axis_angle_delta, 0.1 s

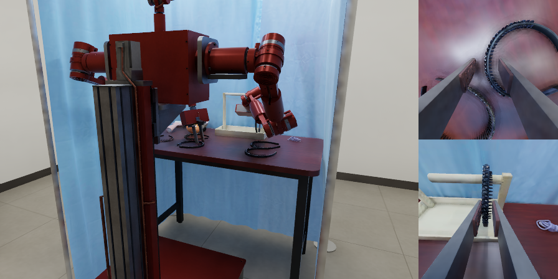R 674 -197 124, 91 0 -42, 0 -100 1, 16. L 446 59 16, -13 -28 -95, -92 40 0, 36. Camera -867 -548 387, 89 38 -25, 39 -92 0

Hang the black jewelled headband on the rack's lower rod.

right position: 0.0 0.0 0.0; gripper: 0.0
left gripper: 3.6
